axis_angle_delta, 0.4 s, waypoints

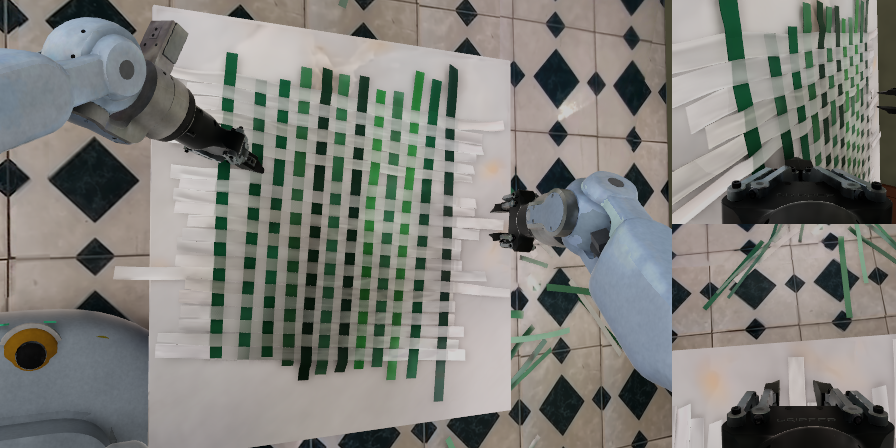R 319 -704 16, -2 -25 -97, -100 8 -1, 35. L 397 -300 9, -28 -78 -56, -18 -53 83, 0. Camera 306 -20 849, 1 -43 -90, -1 -90 43

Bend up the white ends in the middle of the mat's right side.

right position: -0.1 -0.1 -0.6; rotation: -0.59 0.80 -0.11 0.3; gripper: 0.8
left position: 0.1 0.2 -0.3; rotation: 0.85 -0.50 -0.15 0.8
